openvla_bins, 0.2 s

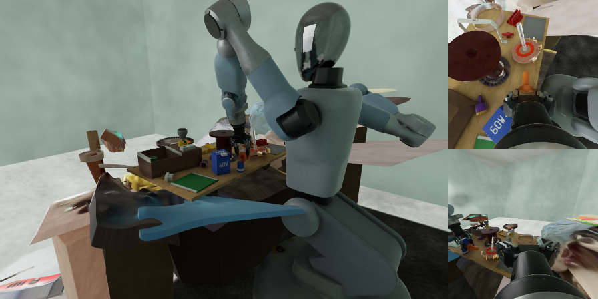R 427 -255 1428, -90 16 40, 35 -27 89, 104. L 89 32 1176, 16 81 56, 88 13 -45, 46. Camera 1052, -1 -96 -29

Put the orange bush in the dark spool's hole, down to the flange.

128 128 128 128 128 128 255 126 106 131 130 143 150 0
